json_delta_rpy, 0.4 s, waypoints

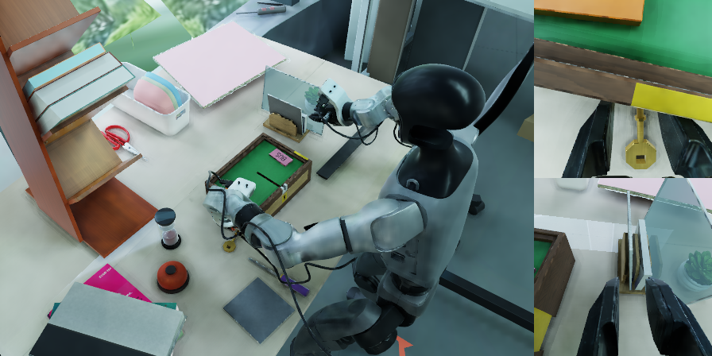R 346 -176 126, 87 -3 -50, 5 -99 14, 21. L 339 150 18, 5 -35 -93, -99 -15 0, 32. Camera -129 679 1012, 38 -52 -76, -81 -59 0

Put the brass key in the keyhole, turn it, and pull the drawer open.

{"right": {"position": {"x": 0.0, "y": 0.1, "z": 0.1}, "rotation": {"roll": 0.0, "pitch": 0.1, "yaw": 0.0}, "grip": 0.26}, "left": {"position": {"x": -2.6, "y": 0.0, "z": -3.8}, "rotation": {"roll": 0.5, "pitch": 0.3, "yaw": -0.7}}}
